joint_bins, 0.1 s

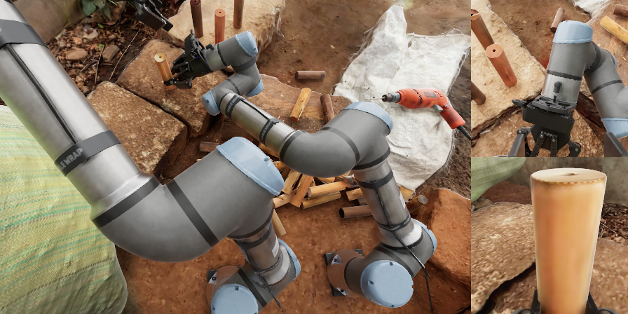R joints -56 -150 -57 -18 139 -32, 724 351 177, -3 89 -45, 100 0 -7, 35. L joints -59 -121 -37 -120 58 106, 699 309 457, 17 -52 -84, -95 -30 0, 67. Camera 190 234 924, 29 -11 -95, -12 -99 7

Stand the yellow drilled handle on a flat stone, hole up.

128 128 128 128 128 128 0 128 128 128 128 128 128 196
